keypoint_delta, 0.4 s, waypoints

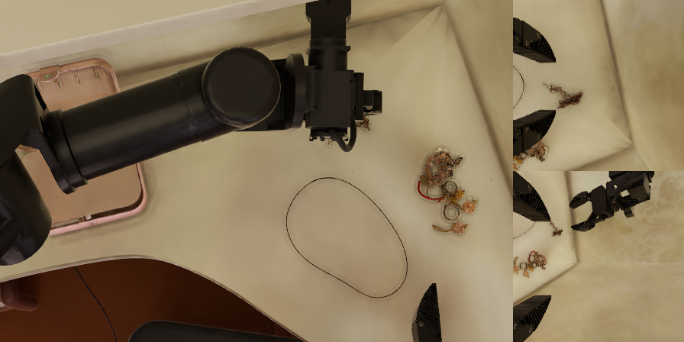R 252 879 65, -1 28 96, 100 1 0, 105. L 98 978 297, 11 97 22, 99 -11 -3, 73. Camera 1076, 0 98 21, 100 0 0

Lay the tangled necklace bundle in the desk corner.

done
